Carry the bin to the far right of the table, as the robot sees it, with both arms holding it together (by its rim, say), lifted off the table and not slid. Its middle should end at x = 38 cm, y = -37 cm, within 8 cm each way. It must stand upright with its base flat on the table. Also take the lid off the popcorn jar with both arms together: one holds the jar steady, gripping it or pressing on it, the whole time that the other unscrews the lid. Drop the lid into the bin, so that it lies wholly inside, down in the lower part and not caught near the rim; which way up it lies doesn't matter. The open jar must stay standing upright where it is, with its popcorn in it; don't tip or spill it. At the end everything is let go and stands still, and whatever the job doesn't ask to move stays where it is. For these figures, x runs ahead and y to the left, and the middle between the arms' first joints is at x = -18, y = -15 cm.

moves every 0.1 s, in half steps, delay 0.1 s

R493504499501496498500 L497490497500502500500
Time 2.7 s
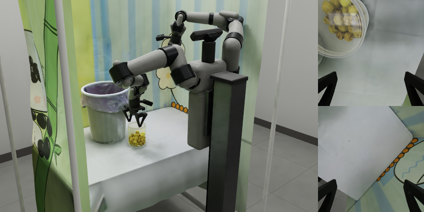C519 R522606749481595523520480596089e601555717 L472679675499600500566501424090e466590599

R490512494501490496500 L490480497500504503500
R475520489504478493500 L485458496500512506500
R467536483503470487500e469516521 L477440491499516507500
R459544481503468487500e465516520 L469428490499516510494e535428472
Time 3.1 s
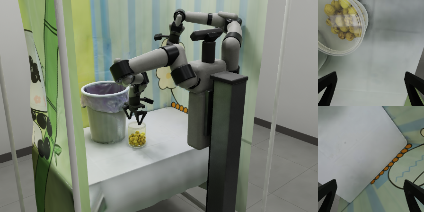C519 R518606750480594527511475596089e599557720 L471674675498600501560502420090e468586597

R459538481506466487500 L468426488501516511494e540428471
R472520484502478491500 L473448495501510508500
R476532485501480490494e478496495 L470448493501508508500
R468534486505472488494e476478479 L475442486499514507500
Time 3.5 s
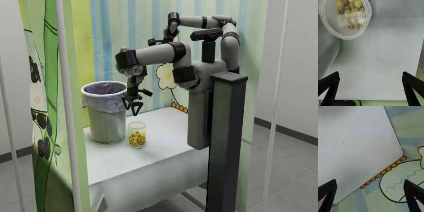C519 R510611748481594528490470595088e593559723 L468662673493600502551505414083e474575592

R472516487504478493500 L472450490501510508500
R468508486505478494500 L474448494501510508494
R462520489508470491500 L478440489499516507494e539466475
R475524489505478491500e480484480 L478450492501510508500e534470482
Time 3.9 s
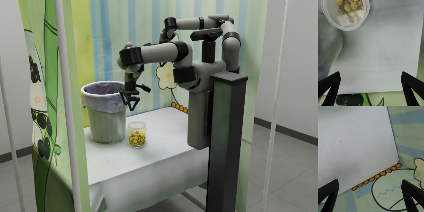C519 R503615747481594529472466590083e590556720 L465653671490599502541506409079e478571587

R473520485505478491500e477484481 L471442494502508510500
R462516489509472492500 L474436491499514507500
R473518488504480493500 L475450489499508507500
R475526486503478490494 L470454493501508508494
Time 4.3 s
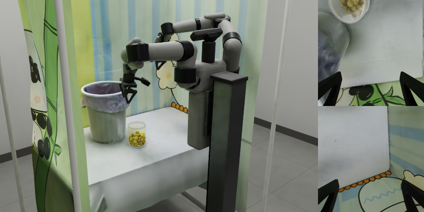C519 R497618745481593531456463582083e585554717 L461642671485599505531509405077e484566583

R462526492509470489494 L474452491499516507494
R456532487509466486495 L457454501499518510500
R455532482508464488500 L454470508500518513500
R456530487508466488500 L454490514498520512500
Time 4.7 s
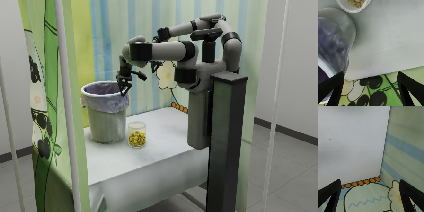C519 R488622744479592533438462568076e579555716 L456634671481598507519511403071e487564580

R459532486509466486500 L456498521499522510500
R459534486509466486500 L452500525502522510500
R459536486509466486500 L455502525501522508500
R461532488509466486494 L455502525499522510500e482500527
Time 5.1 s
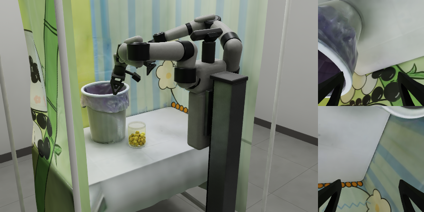C519 R478626742477591535421461547076e573556715 L447634674476596510503511401071e484565583

R463536487507466485494 L455500528501524511500e484500528
R471528491509466486500 L455494528501524511500
R475524495509468486500 L453490531502524513500
R480520496509468486500 L454498527501522511500
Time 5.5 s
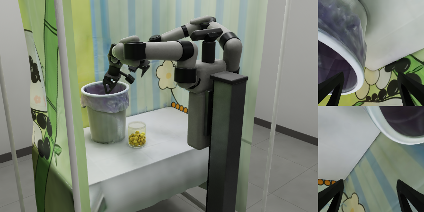C519 R470629741475589537409465522070e568557715 L439634679471594515485511402071e481566588

R481518497509466486500 L457506523499522510500
R484518497510466485500 L457500526501524508500
R482516500510468485500 L455498528502524510500
R481518497509468486500 L457502526501522511500
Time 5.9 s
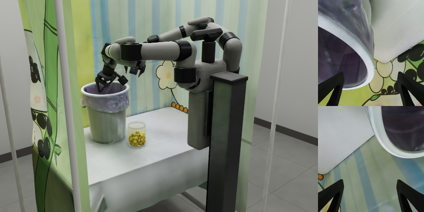C519 R465630741472588538404471496070e565559714 L430634684468592521468510406071e477567593

R480518496509468486500 L458504525499522510500
R479516498509466486500 L458502528501522508500
R477514496510466488500 L457500526501522508500
R475514495509466489500 L458504525499524510500
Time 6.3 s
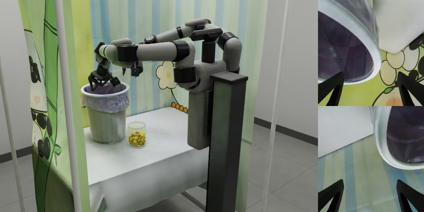C519 R460631742471588538406482471070e561560714 L422634689465590527452508413071e473570599

R474514494509466489500 L457504526499524510500
R475514495506468490500e471512488 L460504526501522508500
R478512492505472491500 L465504523502518507500
R484510491505478494500 L476504516500512506500
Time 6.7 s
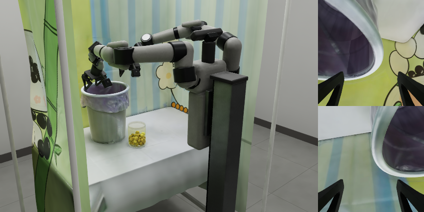C519 R455632742468587537414490449070e556563713 L413634694464587534437504422071e469573604

R488514492505482494500 L480504512499510504500
R488512495504484495500 L480500512500510503500
R491510495502486494500 L481500510500508503500
R492510494501490496500 L485502508500506503500
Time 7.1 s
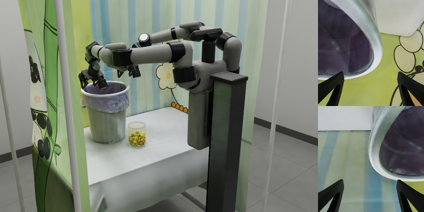C519 R453632741467587537421496439070e553564711 L410634696464586536431502427071e467575608

R491510495500492497500 L488500508500506503500
R494510495500492497500 L488500505
R495510496500492497500 L488498505502504501500
R497510495501492496500 L488500505500504503500
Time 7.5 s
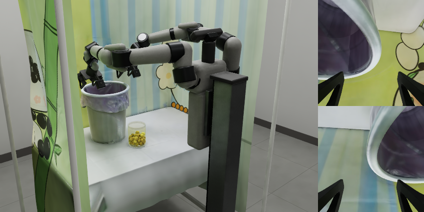C519 R452633741466587536425498434070e551565711 L408635698464585538428501430071e466577610

R494508495503492497500 L486500504500504503500
R495508493 L492500504
R500508494 L494500500
R501510496
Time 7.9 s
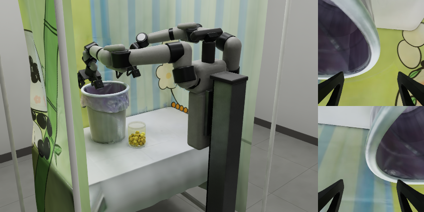C519 R451633741466587537427501431070e550565710 L406635698465585539426500432071e466578611

R501508496
R501508496
R501508496
R501506498
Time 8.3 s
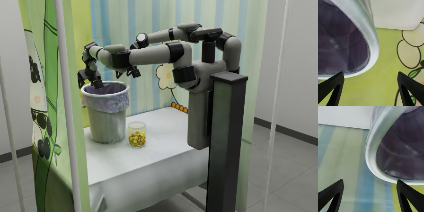C519 R451633741466587536427500431070e550565710 L406635698464585539427500432071e466578611

hold
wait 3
R499512502498500499495 L497512500500500500495
R497526503498500499495 L495526503500500500495
R496538505500500500487 L495538503500500500487
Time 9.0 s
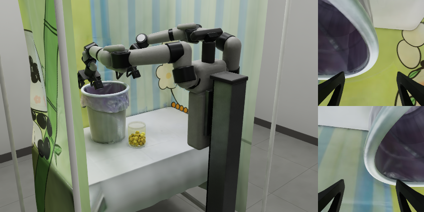C519 R450635741466587535428500431067e549566710 L406636698465585539426500432067e465578611

R496538507500502500489 L495540503500500500490
R496532507500502500495 L495532503500500500495
R496526507 L495528503
R498520509 L496522502
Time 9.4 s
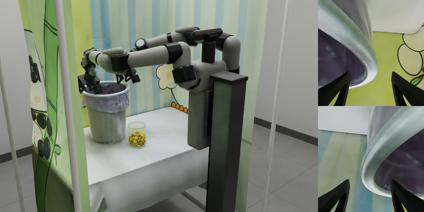C519 R450642741467588535428500431054e548570711 L405642699465585538426500433055e464581612

R499512507 L499514502
R499508507502502501495 L499512502500500500496
R498508509502502501495 L497512503
R499512507 L496514502
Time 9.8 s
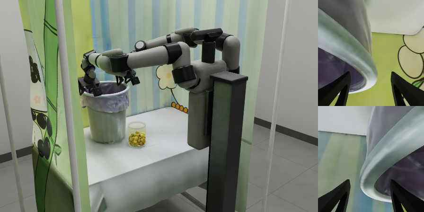C519 R449644742466587535428500431051e547571712 L404645699465585538426500433052e464582613

R500512506 L499514502
R499512504 L499512502
R499510507 L499510502
R499506507502500501460 L499508502502500501460
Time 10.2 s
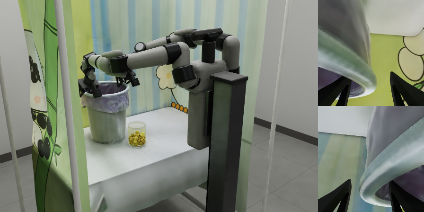C519 R449647742466588535428500431050e547573712 L404647699465585538426500433051e463584613

R499502507502500501460 L499504502502498501460
R500500506502502501465 L500504500500498500465
R502500504500502500484 L500502497500500500484
R500496506500502500485 L500502497500500500484
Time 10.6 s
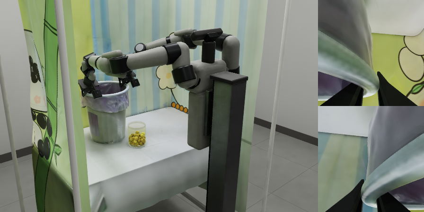C519 R449647742466587535428499431016e546573712 L403648700465585539426501432017e463584613

R500498506503502500485 L500502497500500500484
R502498504 L501504498
hold
R500500506
R500500506
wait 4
R500492500 L501494498
R500482500 L501484498
R505456504 L502456504
R508432509 L506432508
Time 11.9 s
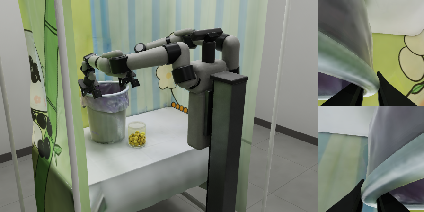C519 R449647742467588535427500431016e547572712 L404647699465585539427501432017e464583613

R510402516500496503490 L513398519500498503490
R516388527 L518384525
R524382533 L525380532502498504490
R524382533500498503490 L531380534
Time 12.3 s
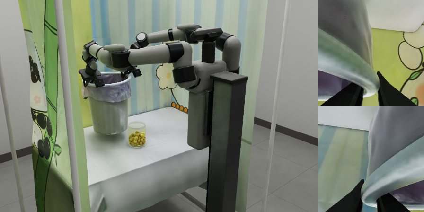C519 R452631745467588534429501430016e550566710 L407632701466586537428501431017e466577614

R532392540500496503490 L536392538502498504490
R538404545 L543402545
R547440553502496501490 L552436550502498504490
R550468553502494501490 L558464549502498504490
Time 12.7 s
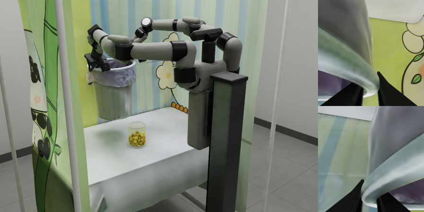C519 R459613752466588534430500429016e554560709 L415614708464586537430501429017e468570618

R545486546 L547480540500498503490
R547500547499496502490 L549492541500498503490
R547510550 L552504541
R553516555499496502490 L555512544499498504490
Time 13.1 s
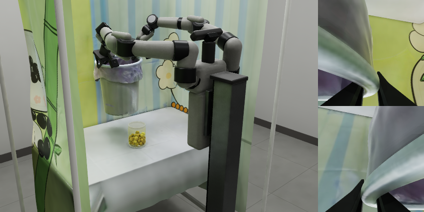C519 R467612761465587533432500426016e559560713 L424613716463585536432501427017e470567620

R551520551 L558514546500498503490
R552522550500496500490 L556516545500498503490
R551522551 L555518544500496503490
R550522553500496500490 L555518544
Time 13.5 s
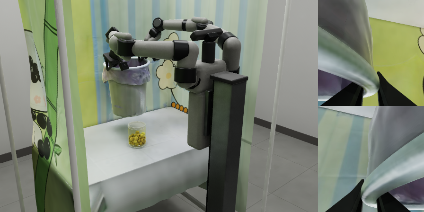C519 R477618771464588532434500425016e565561717 L435619725462585535434502425017e470568624

R550522553 L556520542499498502490
R551526548499496502490 L556518545499498502490
R552524550499496502490 L558518546500498503490
R553524555e512512510 L559522545500498503490
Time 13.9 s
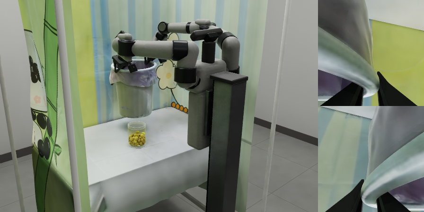C519 R485623781462588530437500422016e569564721 L445624733460585534436501423017e471570629

R551526551500496500490e508512509 L558522543499498502490
R547522550 L558522543500498500490
R551522551500496500490 L559522545500496500490
R551524551 L559522545
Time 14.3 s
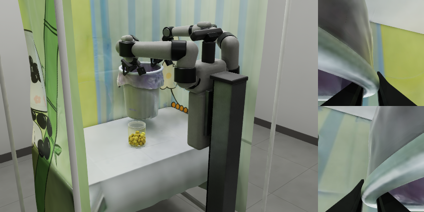C519 R494630790462588529440500420016e571567724 L456630741459585533439501421017e471572637

R553524552500498500490 L559522545499498502490
R548522551 L559520545
R548522551500498503490 L561522546502498501490
R544524547500496503490e513532522 L556524542
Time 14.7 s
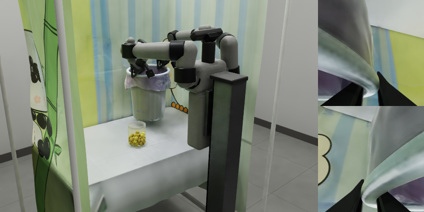C519 R504636800461588528442500419016e572572727 L467636750458585531441501419017e473576646

R540526539e518534525 L548524536500498500490
R537524531 L542520528
R529516525498500499490 L530516520
R521514518e529534525 L522514514
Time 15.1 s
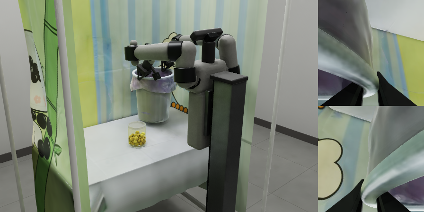C519 R510641807460587527443500418016e574579731 L474641756458585531442501418017e475580653

R520518514 L516516509
R518518510 L515518507497500500490
R514508509 L512510508
R512500510 L509504508
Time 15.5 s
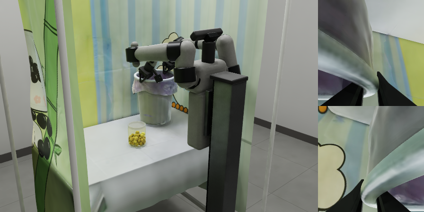C519 R513646809460588526443499418016e577584734 L477645758458585531442501418016e476582656

R508498509e516516509 L506502505
R506500508e514514509 L507504504
R506504505 L506506502
R506504505 L504508501
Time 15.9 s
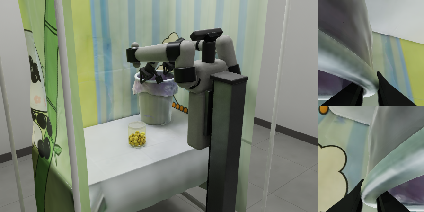C519 R513647810460588526443499418016e579586735 L478646758457585531443501418016e477583657

R505502504 L506506502
R506500505 L507506501
R506498505 L507506501
R505496504 L507506501
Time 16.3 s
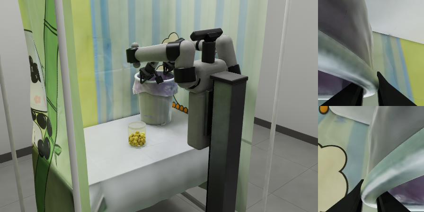C519 R513647810460588527443499418016e579587735 L478647759457585531443501418016e477584657

R505496504 L508504499
R505496504 L508504499
R505498504 L506504500
R505498504 L506504500
L504504498
L503504500
L501504498
L504504498
L501504498
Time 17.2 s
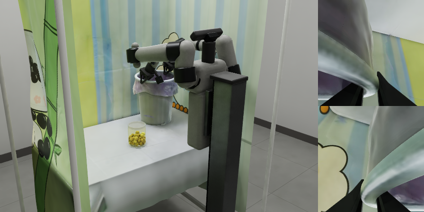C519 R513647810460587527443499418016e579587735 L478647759457585531443501418016e477584657

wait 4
R500502500500498500535 L501502498500500500535
R500502500500498500535 L500502497500500500535
R498500496499500502528 L497498500500498500528
R495500496499500502508 L495480509504498501508
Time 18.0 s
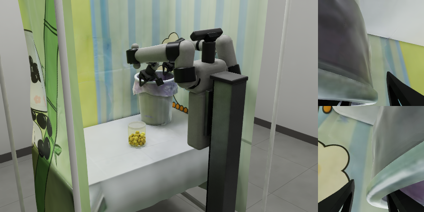C519 R514647811460587528443501418045e580587735 L478650758457586529442499419046e477585657

L496480507
R495502496 L496486505
R497502495 L497492503
R497490497 L499484502
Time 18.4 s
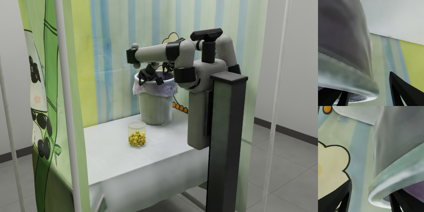C519 R514647811460587528443500418048e580586735 L478649758457585530442499419049e477584657

R497480497 L499476502
R500454500 L500452500
R498432499 L500438497
R482432484499504502500 L491440482502496494500
